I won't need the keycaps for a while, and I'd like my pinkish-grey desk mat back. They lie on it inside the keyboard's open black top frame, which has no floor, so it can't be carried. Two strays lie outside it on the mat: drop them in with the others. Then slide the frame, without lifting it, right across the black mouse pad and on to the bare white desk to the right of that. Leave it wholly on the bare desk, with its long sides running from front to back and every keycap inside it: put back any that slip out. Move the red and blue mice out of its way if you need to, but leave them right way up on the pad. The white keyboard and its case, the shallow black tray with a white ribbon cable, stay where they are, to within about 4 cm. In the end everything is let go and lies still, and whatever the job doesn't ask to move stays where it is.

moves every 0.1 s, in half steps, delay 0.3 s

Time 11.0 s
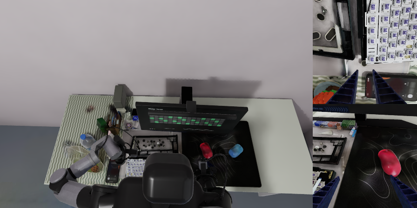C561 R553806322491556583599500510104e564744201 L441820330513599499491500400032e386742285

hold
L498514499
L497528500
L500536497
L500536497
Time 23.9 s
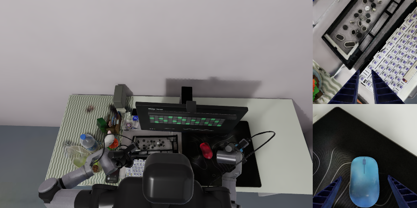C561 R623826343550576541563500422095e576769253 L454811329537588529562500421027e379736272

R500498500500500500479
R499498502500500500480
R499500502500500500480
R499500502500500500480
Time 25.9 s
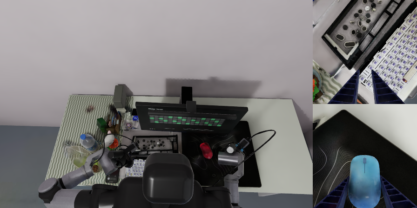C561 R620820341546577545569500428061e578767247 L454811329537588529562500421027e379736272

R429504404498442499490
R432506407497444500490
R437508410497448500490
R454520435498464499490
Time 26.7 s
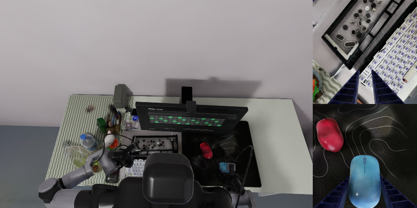C561 R594823310503576565600500496061e588737208 L454811329537588529562500421027e379736272

R498506499502500501522
R498502499500500500516
R500502497
hold
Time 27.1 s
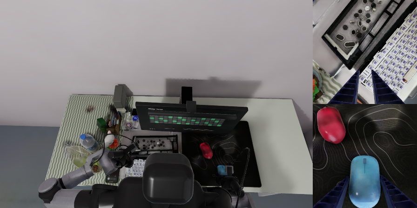C561 R594826309502576565600500497079e588736208 L454811329537588529562500421027e379736272

hold
hold
hold
hold
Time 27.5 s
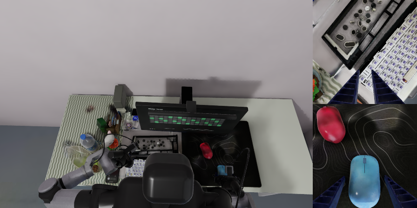C561 R594826308503577564600499497081e589736208 L454811329537588529562500421027e379736272

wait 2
R499478502
R498454503
R486446525502492501513
R472448547503486500513
R454466581506478499507
R439486607507472500500
R435496614506470502500
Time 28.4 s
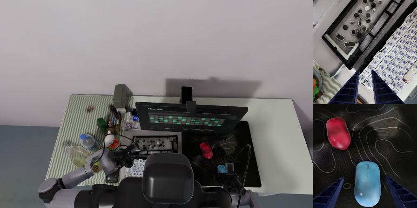C561 R591817313499576565600500501093e593735212 L454811329537588529562500421027e379736272

R436498612506470502500
R448500593506476499500
R460502573503480500500
R480504537500490500500
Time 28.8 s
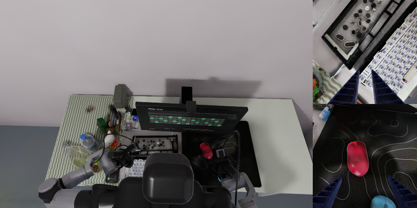C561 R579814333486573567598501519093e600741225 L454811329537588529562500421027e379736272

R499502512
R500504497
hold
hold
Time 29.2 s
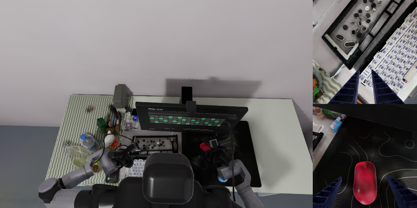C561 R572814345479572566595500530093e604746239 L454811329537588529562500421027e379736272

R501518498
R501532498
R501544498500498500500
R501550498
R501546496
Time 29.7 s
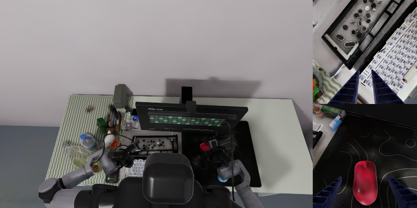C561 R572817345479572566595500530093e603747239 L454811329537588529562500421027e379736272

R501536498
R502518501500500500460
R501506498500500500460
R501500498500500500461
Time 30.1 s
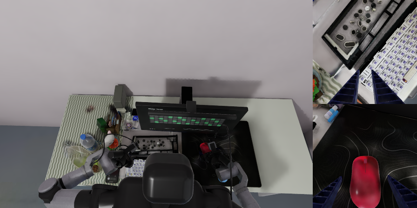C561 R572825345479572566595500531093e601749240 L454811329537588529562500421027e379736272

R501502498500500500480
R501502498500500500480
R501502498498500499480
R500474497
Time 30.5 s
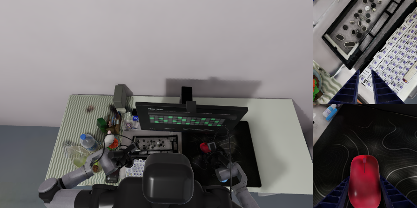C561 R572826345479572566595500531061e600750240 L454811329537588529562500421027e379736272

R501446498
R502458501
R500488500
R501502496
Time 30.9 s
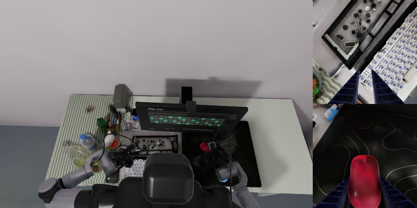C561 R572823345479572566595500530061e601749240 L454811329537588529562500421027e379736272

hold
hold
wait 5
R493500472500492500490
R484502445500484500490
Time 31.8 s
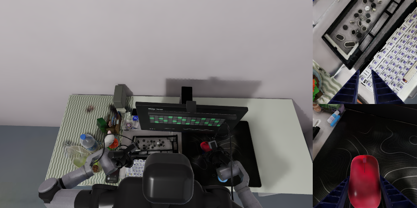C561 R572820345479572566595500531061e603745238 L454811329537588529562500421027e379736272

R476506409499478502490
R467506388499472502490
R469512384497470500490
R469512394497472500490
R479522424498482499490
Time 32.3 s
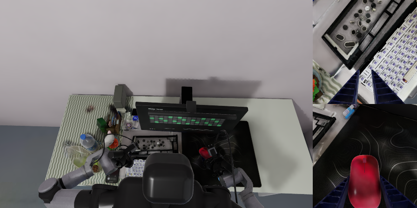C561 R568819332470571563590499543061e606738233 L454811329537588529562500421027e379736272

R486528452497490500490
R496528479
R501526496
R500514503500500500522
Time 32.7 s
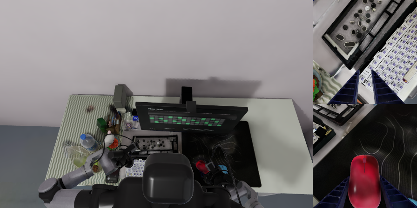C561 R562823313459572557581500559061e611726229 L454811329537588529562500421027e379736272

R502504501500500500522
R502500501500500500516
hold
hold
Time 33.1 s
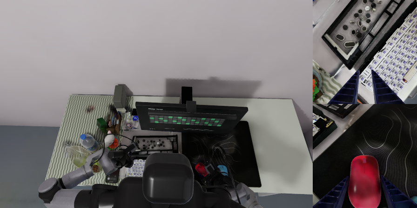C561 R563826312459572556581500559080e611726231 L454811329537588529562500421027e379736272

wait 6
R497478500
R496454502
R470446517498488493460
R445450526495478486460
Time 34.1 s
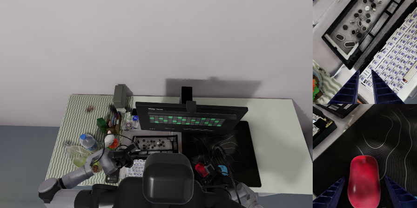C561 R563826312459572556581500559081e611726231 L454811329537588529562500421027e379736272

R412462551495464484460
R389484561491454478470
R377488570491452476483
R374490568491452476494
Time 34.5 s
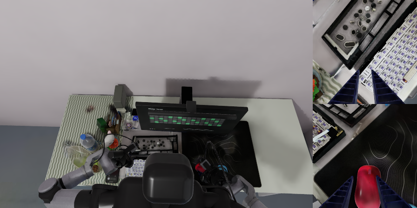C561 R553817316459580544570497571035e610730239 L454811329537588529562500421027e379736272

R378496566491450476500
R380500560488450476500
R387512547489452474500
R392522534489452474500
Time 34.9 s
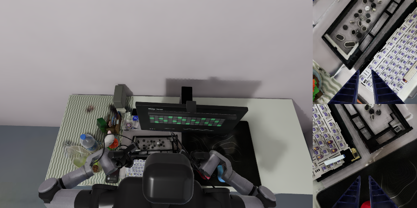C561 R531817327462589525544494589019e603747266 L454811329537588529562500421027e379736272

R414526518488462479500
R436522515492472481500
R470512507496486489500
R490502503
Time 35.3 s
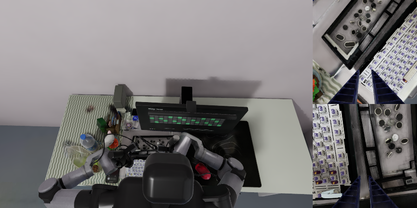C561 R508820335473596505509497600018e579753297 L454811329537588529562500421027e379736272

hold
hold
hold
R500508500
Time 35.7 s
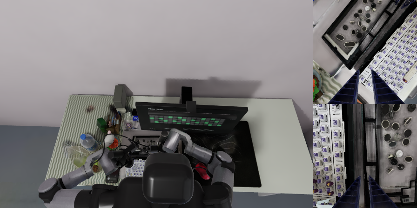C561 R503822337479598500500500600018e569753303 L454811329537588529562500421027e379736272

R500516500
R500522497
R500522497
R500518497
R500516497
R497510498500500500482
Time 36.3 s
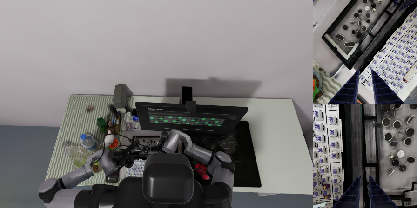C561 R503825337479598500500500600018e569753303 L454811329537588529562500421027e379736272

R497504498500500500482
R498500499499500502491
R498500499499500502491
R498500499500500500491
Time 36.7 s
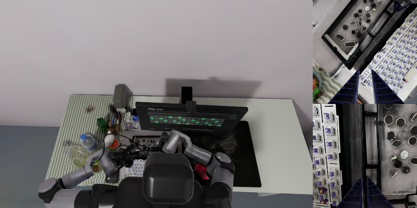C561 R503827337480598500500500600010e568754302 L454811329537588529562500421027e379736272

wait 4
R514500498
R532500497
R554500498499502502491
R564500498
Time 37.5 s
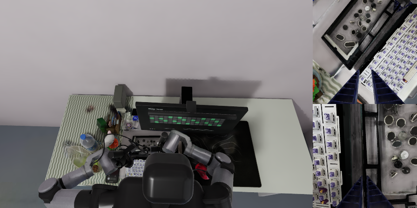C561 R504827337480598500499500600010e570754302 L454811329537588529562500421027e379736272

R568500496500504500491
R568500496
R571500496
R574500495500504500491
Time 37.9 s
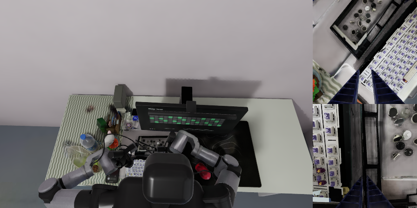C561 R514827336479598500500500600010e578753298 L454811329537588529562500421027e379736272

R579500494
R583500492500504500491
R588500493500506500491
R588500493500506500491
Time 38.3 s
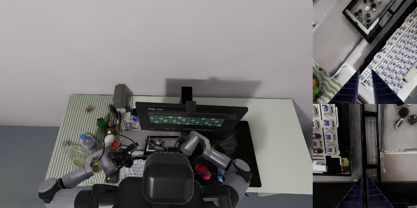C561 R531827335479598500502500600010e590749291 L454811329537588529562500421027e379736272

R589500494500506500491
R588500493500506500491
R590500493500510500491
R592502491500512500491
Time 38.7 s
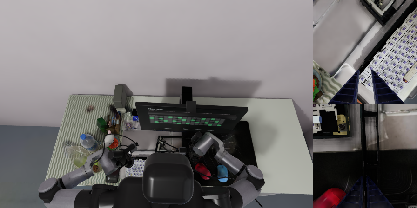C561 R550827334479598501505500600010e600744283 L454811329537588529562500421027e379736272

R590502490500514500491
R591502488500518500491
R594502488498520499491
R592500487500520497491e528456473
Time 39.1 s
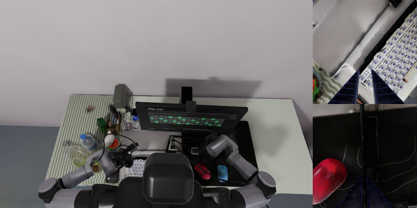C561 R567827332479598503512500599010e608738275 L454811329537588529562500421027e379736272

R592502487501522498491e525454476
R592502487500526500491
R594502485498530499491
R595502484500534497491
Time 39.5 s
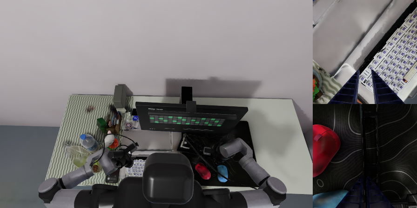C561 R583827330479598506525500597010e613731270 L454811329537588529562500421027e379736272

R593502482500534497491
R593502480498534499491
R594502478498534499491
R594502475498534499491
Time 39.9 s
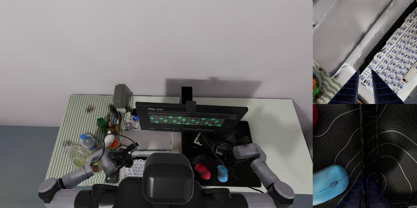C561 R601827328481598510545500589010e616725264 L454811329537588529562500421027e379736272

R590502473498534499491
R589502472500534497491
R587502470500532497491
R583504470498532499491
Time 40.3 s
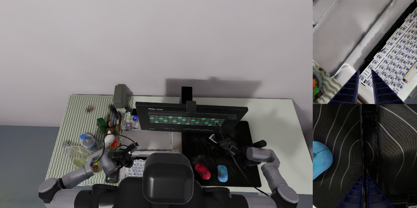C561 R621827323484598514568500573010e617723261 L454811329537588529562500421027e379736272

R576504472498534499491
R570504473500534500491
R564504475500534500491
R560502477498534499491
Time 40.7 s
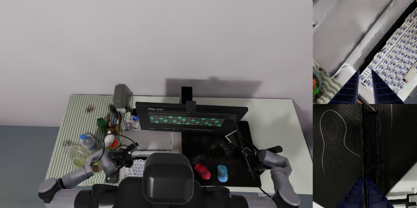C561 R638828319489598518583500555010e617723259 L454811329537588529562500421027e379736272

R553502482498534499491
R551502486500534500491
R546502489500534500491
R547502490500534500491
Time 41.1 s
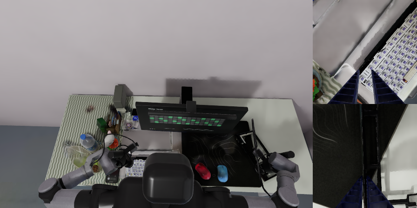C561 R650828314493598520594500533010e616725260 L454811329537588529562500421027e379736272

R545502494500530500491
R542500497500530500491
R527500500501524498491
R516500505501516498491
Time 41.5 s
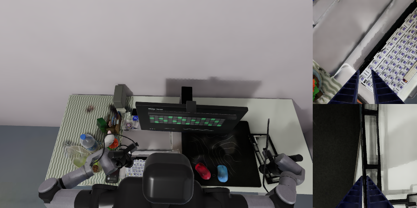C561 R658828312497598520599500513010e616727263 L454811329537588529562500421027e379736272

R504500505
R497500508
R495500506
hold
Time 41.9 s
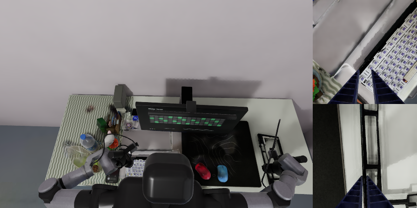C561 R663829312501598521600500497010e614729267 L454811329537588529562500421027e379736272

hold
hold
hold
R496500502
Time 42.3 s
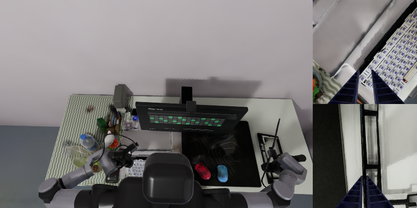C561 R662829313501598521600500498010e614729267 L454811329537588529562500421027e379736272

R490500507
R486500509
R484500511
R492498507
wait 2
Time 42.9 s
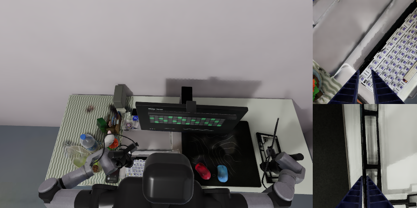C561 R660829315501598521600500497010e615728266 L454811329537588529562500421027e379736272

hold
R500500500500500500514
R500500500500500500513
R500500500500500500509
hold
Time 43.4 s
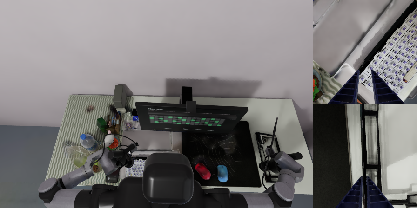C561 R659829315501598521600500498012e615728266 L454811329537588529562500421027e379736272

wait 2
R500480500503500500500
R499460502504498501500
R496442502519494502540
R490434503532492501540
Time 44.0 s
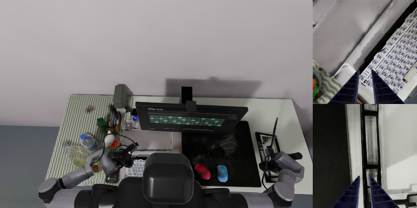C561 R659828315501598521600500497021e615727264 L454811329537588529562500421027e379736272

R488434496542486501540
R483438500552484501540
R490450493544490501532
R494458495536494502515e450602430
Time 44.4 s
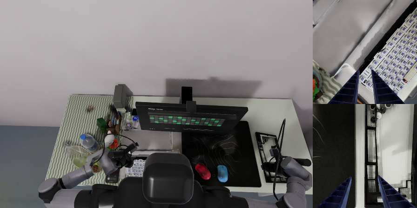C561 R657814317497590543600501506067e617720249 L454811329537588529562500421027e379736272

R496474505520498503500e461588466
R503482512512504501500
R503490510
hold
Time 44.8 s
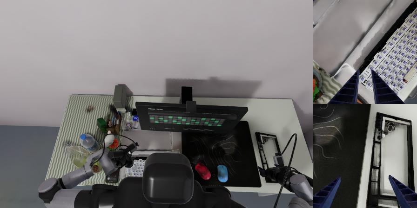C561 R655807315493579561599500512099e612726235 L454811329537588529562500421027e379736272

hold
hold
hold
hold
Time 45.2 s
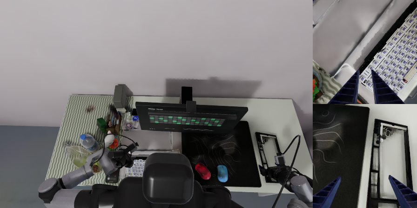C561 R655806316493577564599499511099e611730234 L454811329537588529562500421027e379736272

hold
hold
hold
hold
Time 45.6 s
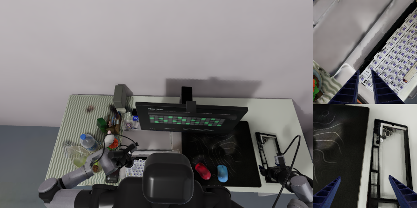C561 R655806316493577564599499511099e611730234 L454811329537588529562500421027e379736272

hold
hold
hold
hold
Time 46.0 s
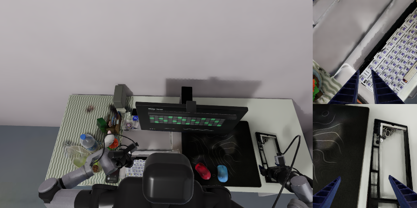C561 R655806316493577564599499511099e611730234 L454811329537588529562500421027e379736272

hold
hold
hold
hold
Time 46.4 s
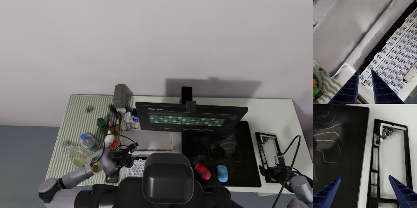C561 R655806316493577564599499511099e611730234 L454811329537588529562500421027e379736272

done
